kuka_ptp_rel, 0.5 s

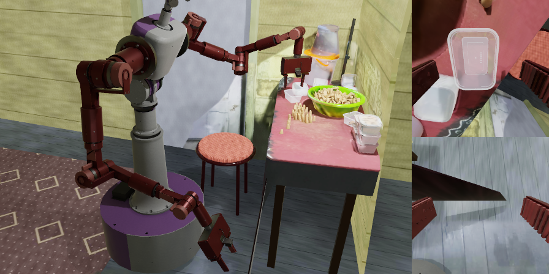R joints 116 -78 -86 -78 16 51 -8, 545 -401 -275, 51 -1 -86, 0 -100 1, 92. L joints 7 53 -58 -71 -52 114 44, 615 603 97, 0 0 -100, -84 -55 0, 92. Base. Head 47 47. Camera 798 -1373 804, -30 83 -48, 94 34 0

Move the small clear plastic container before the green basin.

L: PTP_REL {A1 -0.27, A2 -0.30, A3 -0.01, A4 1.00, A5 0.01, A6 -0.82, A7 1.11}
